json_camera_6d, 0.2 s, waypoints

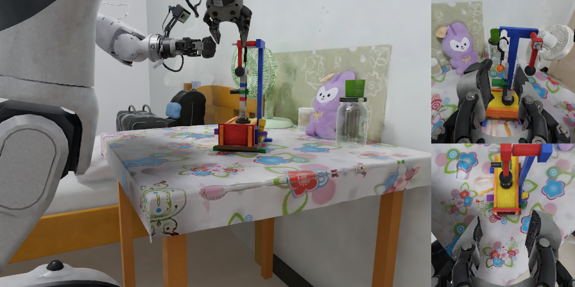R 39 -246 803, 19 53 82, 97 4 -25, 59. L -14 -280 978, 97 3 -22, -23 14 -96, 27. Camera 207, 0 -98 -20
{"right": {"position": [0.039, -0.246, 0.803], "rotation": [0.171, -0.844, 0.508, 0.966, 0.042, -0.255], "gripper": 0.059}, "left": {"position": [-0.014, -0.280, 0.978], "rotation": [0.000, -0.990, -0.140, -0.225, 0.136, -0.965], "gripper": 0.027}}

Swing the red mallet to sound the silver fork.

{"right": {"position": [0.038, -0.254, 0.788], "rotation": [0.174, -0.843, 0.509, 0.964, 0.041, -0.263], "gripper": 0.060}, "left": {"position": [-0.014, -0.280, 0.978], "rotation": [0.000, -0.990, -0.140, -0.226, 0.136, -0.965], "gripper": 0.027}}
